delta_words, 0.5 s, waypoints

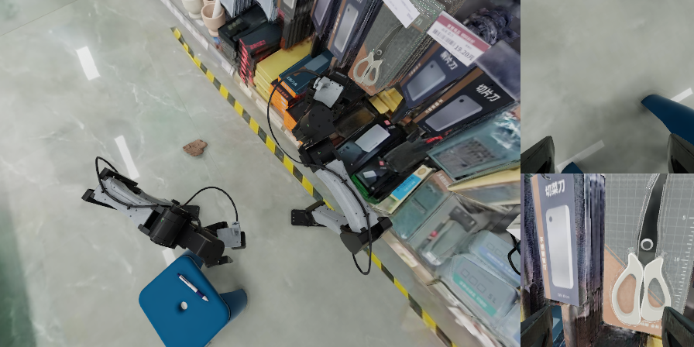R 201 470 418, 57 -13 81, 82 0 -57, 69. L -118 693 -20, 44 87 -22, 12 -29 -95, 72. Camera 957, -3 95 31, 100 3 0

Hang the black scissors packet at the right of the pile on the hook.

done
